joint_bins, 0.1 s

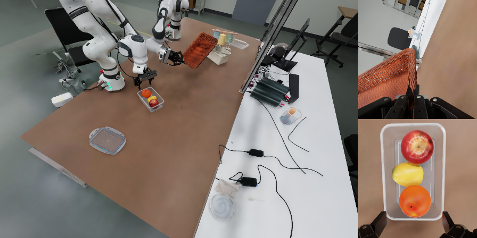R joints 1 -28 1 -173 0 145 28, 296 -525 128, 0 0 -100, -42 -91 0, 88. L joints -76 61 1 -62 81 103 -51, 446 -150 181, 96 15 -26, -19 -37 -91, 6. Camera 852 -1168 868, -22 55 -81, 89 45 7

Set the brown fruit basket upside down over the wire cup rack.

128 128 128 128 128 128 128 255 127 127 130 126 127 119 139 1
